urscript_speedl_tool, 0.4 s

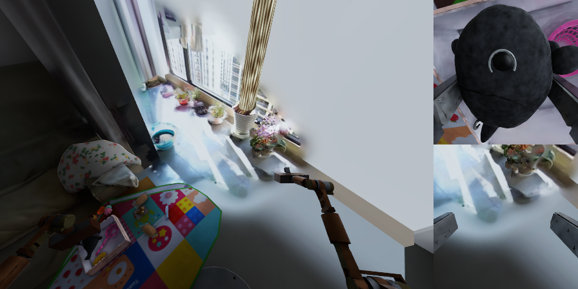R 429 796 524, 0 75 67, 100 -1 1, 84. L -647 910 190, 1 100 -1, 83 0 56, 58. Base. Camera 995, 1 71 70, 100 -2 0

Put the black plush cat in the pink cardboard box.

speedl(in_tool([0.000, 0.000, 0.000, 0.00, 0.00, 0.00]), a=5) # right
rq_move(1) # right
speedl(in_tool([0.001, -0.001, 0.032, 0.00, 0.00, 0.00]), a=5) # left
rq_move(91) # left
set_base([0.000, 0.000, 0.000])
